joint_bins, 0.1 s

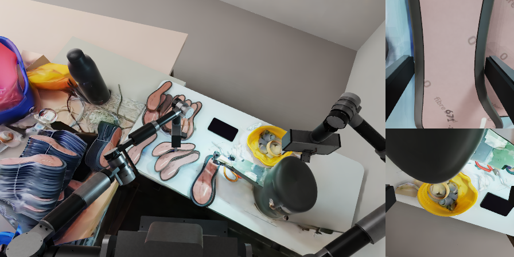R joints -158 -38 2 103 -72 106 -123, 391 -395 426, 1 0 -100, 4 100 0, 82. L joints -143 -112 148 -26 -47 91 42, 532 65 31, -32 2 -95, -94 -10 32, 50. Camera 67 -25 1356, 39 1 -92, 6 -100 2

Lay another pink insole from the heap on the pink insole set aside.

128 128 128 128 128 128 128 255 129 132 129 118 127 133 124 132
